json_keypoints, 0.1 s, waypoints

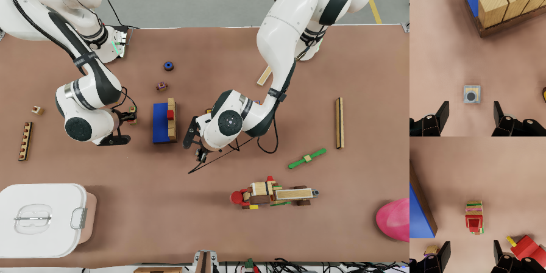R 420 -335 109, -54 -3 -84, 7 -100 -1, 63. L 566 0 72, -8 -25 -97, -94 33 0, 64. Camera 830 28 933, -35 -2 -94, 0 100 -2
{"right": {"points": [484.8, -332.2, 210.6, 417.5, -293.8, 110.0, 423.3, -376.9, 108.9]}, "left": {"points": [576.2, 29.3, 187.7, 526.4, 13.3, 71.9, 605.7, -14.2, 71.9]}}

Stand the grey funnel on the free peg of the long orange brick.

{"right": {"points": [484.9, -332.2, 210.5, 417.8, -293.2, 109.8, 422.9, -377.1, 109.0]}, "left": {"points": [573.4, 21.5, 155.7, 524.7, 5.2, 39.5, 603.5, -22.1, 40.3]}}
